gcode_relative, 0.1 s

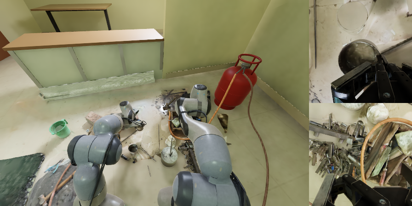R 440 -370 364, 4 -5 -100, 94 35 2, 88. L 580 75 132, 3 -14 -99, -13 98 -14, 5. Camera -85 -66 1115, 70 -4 -71, -7 -100 -1

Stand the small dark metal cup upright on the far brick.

T1 G91 G1 X0.0 Y0.0 Z0.0 A0.0 B0.0 C0.0 S88.0
T2 G91 G1 X7.3 Y8.7 Z4.6 A0.0 B0.2 C0.8 S0.1
